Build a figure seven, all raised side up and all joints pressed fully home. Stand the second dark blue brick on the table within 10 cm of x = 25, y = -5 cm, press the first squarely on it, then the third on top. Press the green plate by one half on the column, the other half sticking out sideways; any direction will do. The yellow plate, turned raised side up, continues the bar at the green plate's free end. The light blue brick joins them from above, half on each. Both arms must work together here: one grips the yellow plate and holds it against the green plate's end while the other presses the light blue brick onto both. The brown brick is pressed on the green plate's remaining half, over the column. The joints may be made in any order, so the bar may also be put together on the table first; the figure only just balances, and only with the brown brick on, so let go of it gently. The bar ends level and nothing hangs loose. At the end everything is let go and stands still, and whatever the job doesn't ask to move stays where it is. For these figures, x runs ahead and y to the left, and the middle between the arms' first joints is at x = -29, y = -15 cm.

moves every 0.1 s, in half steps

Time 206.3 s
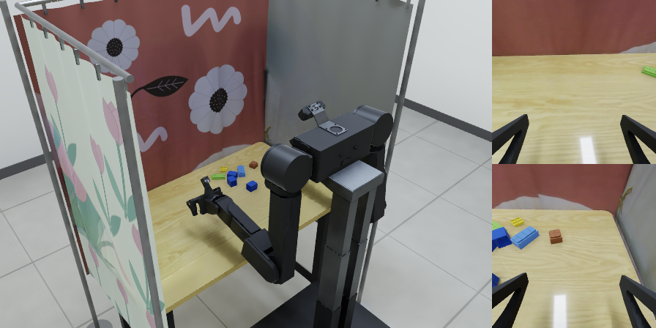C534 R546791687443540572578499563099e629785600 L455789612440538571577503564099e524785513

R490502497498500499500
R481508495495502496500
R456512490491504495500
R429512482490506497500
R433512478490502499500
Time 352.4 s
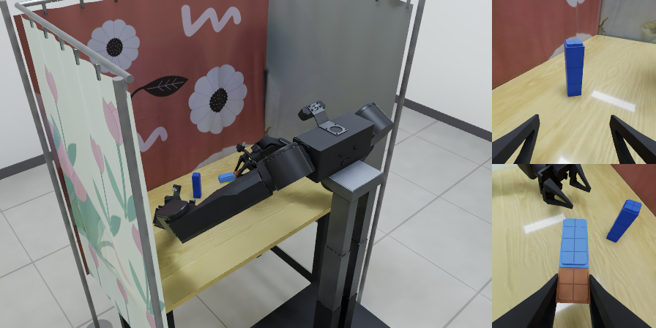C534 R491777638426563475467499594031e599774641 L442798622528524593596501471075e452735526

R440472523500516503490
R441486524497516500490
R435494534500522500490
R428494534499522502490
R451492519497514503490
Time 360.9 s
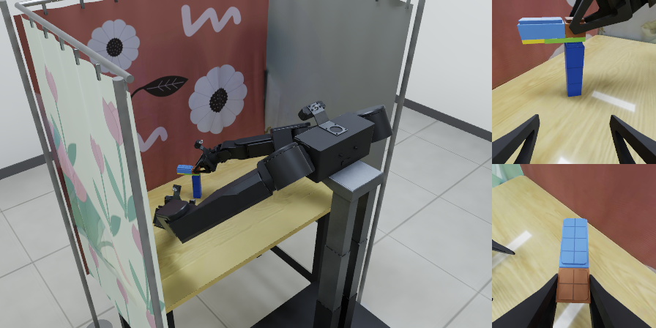C534 R448782652422561509511500599031e560735660 L442798622528524593596501471075e452735526

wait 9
R500502500
hold
R500504500
hold
R502508501
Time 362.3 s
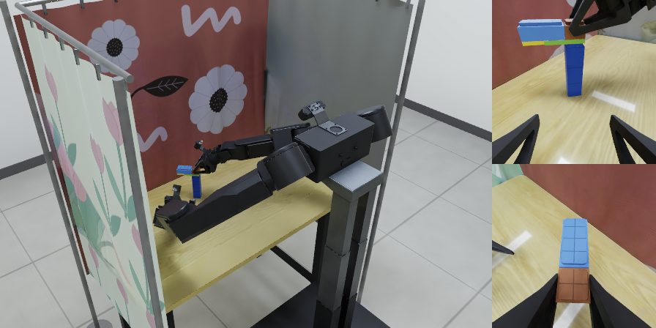C534 R448782652422561509511499599031e560735659 L442798622528524593596501471075e452735526

R504510501501500498490
R510522503499502494490
R515532504498502493490
R519544505498502490490
R525556508497504487490
R519542508499504492490
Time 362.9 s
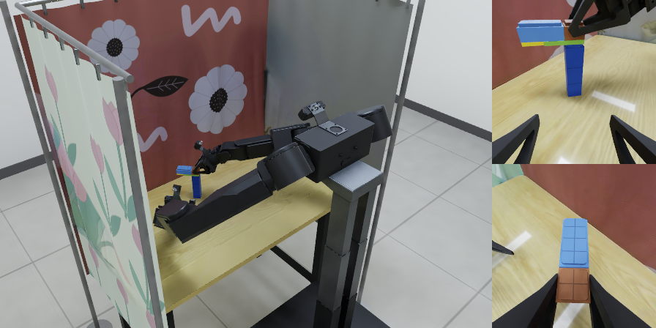C534 R447783651421561509511499599031e559736659 L442798622528524593596501471075e452735526

R513526506499502494490
R520542507498502490490
R526554509497504487490
R526556509499504489490
R525550508499504489490
R523548506499504489490
R512528502499502494490
R501508498500500500490
R503510500
R506512499
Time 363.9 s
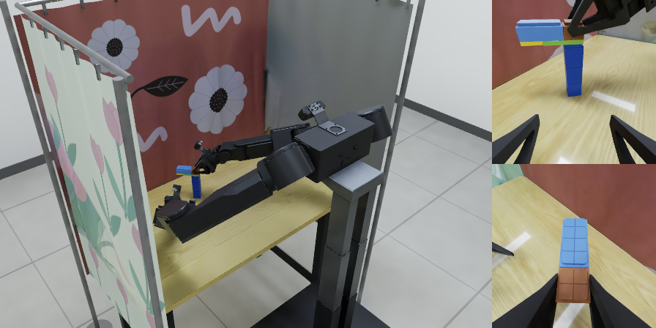C534 R447783651421560510511499599031e559736659 L442798622528524593596501471075e452735526

R506512499
R506512499
R506512499
R506512499
R506512499
R506512499
R504510501
R504510501
R504510501
R504510501
R504510501
R504510501
R512518502499500494490
R517526504498502493490
R523538506498502490490
R527550505497502487490
R526554506497504485490
R531564510498504480490
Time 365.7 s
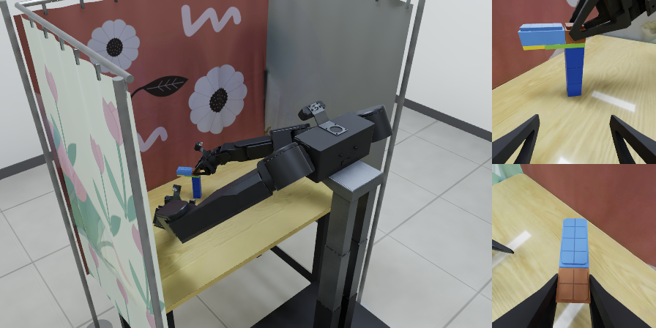C534 R448784651422562510512499599031e559736659 L442798622528524593596501471075e452735526

R531564510496504483490
R532566511493504486490
R535566511496504489490
R536566509501504490490
R525542505501502493490
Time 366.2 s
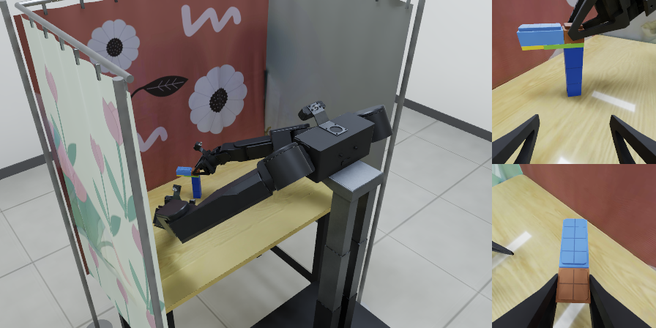C534 R447784651421561510512499599031e559736659 L442798622528524593596501471075e452735526

R516520500499500494490
R525540505499502489490
R532558508499502486490
R532560508499502486490
R531556510499502486490
R529554509499502489490
R520534507499502492490
R512514502500500497490
R506504499501498498490
R500496497502498501490
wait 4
R503498500500498500540
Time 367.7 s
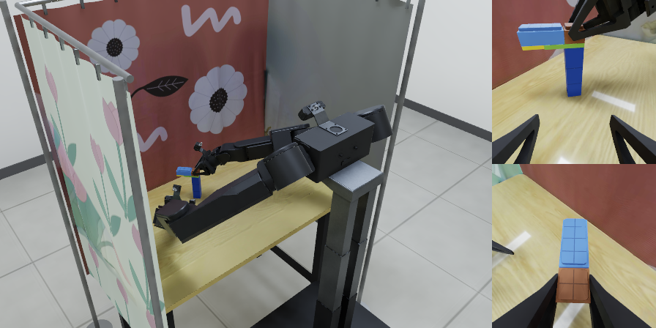C534 R447784651421561510512499599033e559736658 L442798622528524593596501471075e452735526

R503498500500498500540
R502498501500498500540
R495484509500500503540
R494480513500502503530
R497484510500502503517
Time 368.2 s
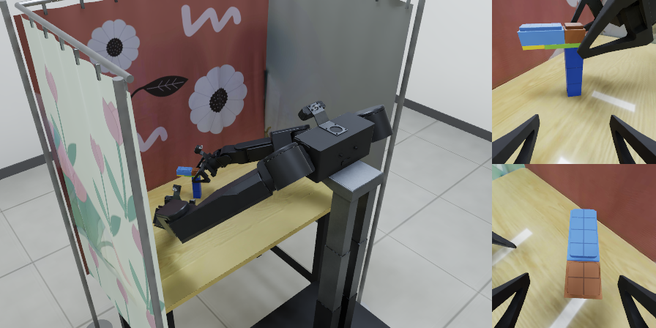C534 R448786649422562508510499599096e559737658 L442798622528524593596501471075e452735526

R497486510500500503505
R498490509
R501494508
R501498506
hold
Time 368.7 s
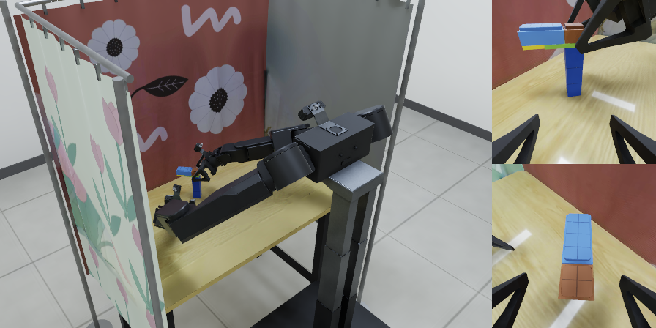C534 R448785650422562509510499599099e560736659 L442798622528524593596501471075e452735526

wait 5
R501498498
R504494498
R511484499502502501500
R518476497
R520468491
R522466489
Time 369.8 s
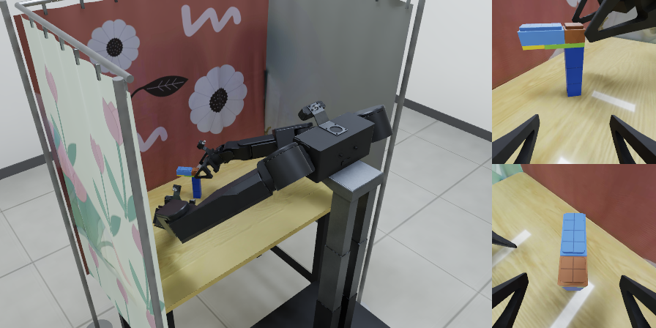C534 R452781651422562510512499599099e563736662 L442798622528524593596501471075e452735526

R536462488
R548464486
R537476487
R533486483
R532490480
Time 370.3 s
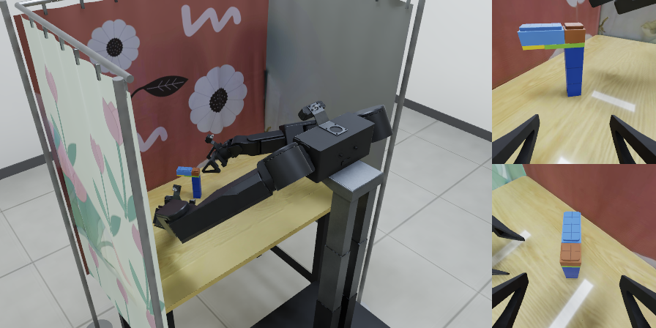C534 R460775651422561511512499599099e570735667 L442798622528524593596501471075e452735526

R535492483
R533500486
R526502485
R521502484
R514506486
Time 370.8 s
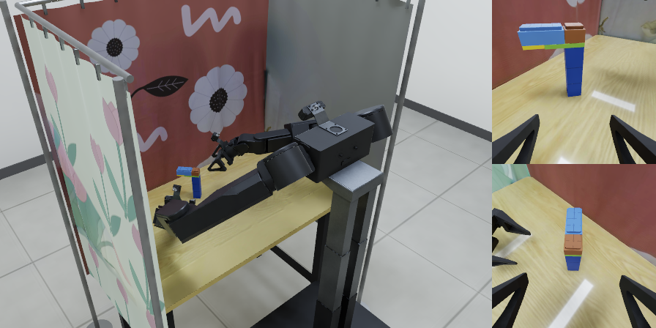C534 R466771649421561510511499599099e576736669 L442798622528524593596501471075e452735526

R515508489
R516508490
R520506491
R520506491
R516508490
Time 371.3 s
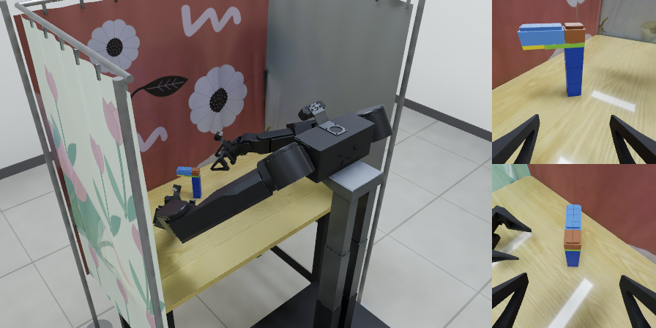C534 R469771649421561510512499599099e578736670 L442798622528524593596501471075e452735526

R507508488
R505510491
R505510491
R505510491
R505510491
R504508493
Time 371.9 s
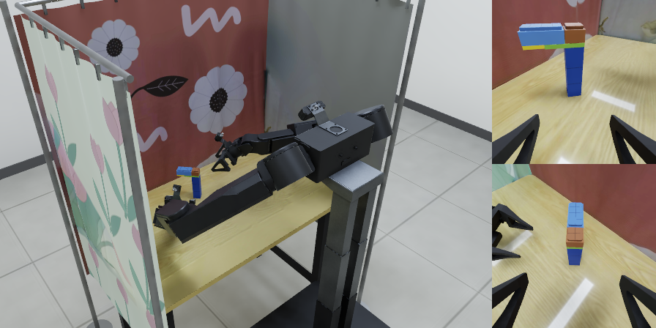C534 R469771648421561510511499599099e579736670 L442798622528524593596501471075e452735526

R503504497
hold
hold
hold
hold
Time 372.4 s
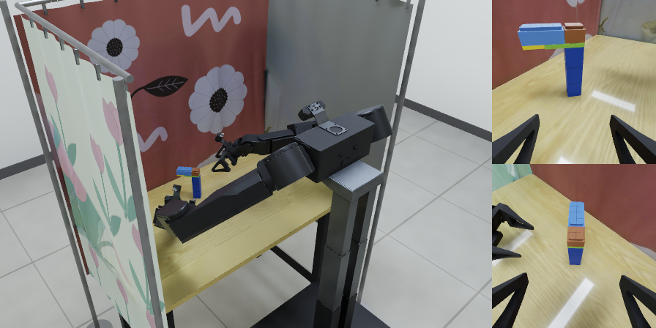C534 R470771648421561509511499599099e579737670 L442798622528524593596501471075e452735526

hold
hold
hold
hold
hold
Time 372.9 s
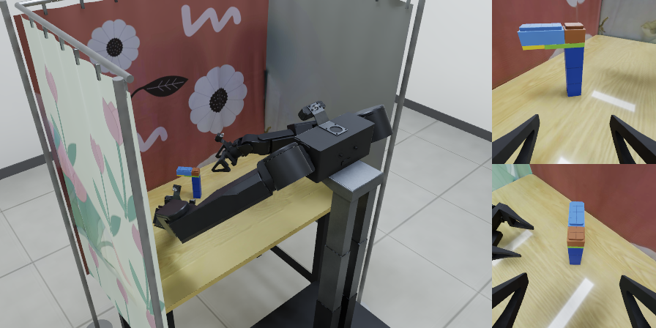C534 R470771648421561509511499599099e579737670 L442798622528524593596501471075e452735526

hold
hold
hold
hold
hold
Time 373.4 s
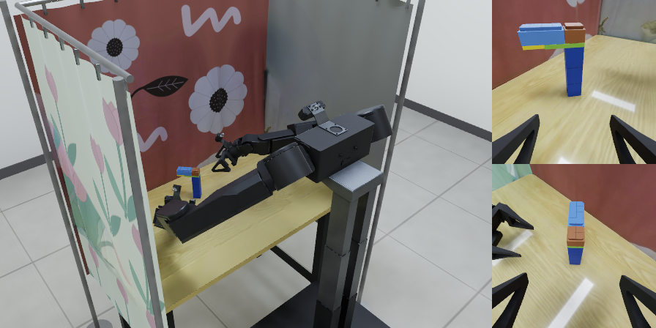C534 R470771648421561509511499599099e579737670 L442798622528524593596501471075e452735526

done
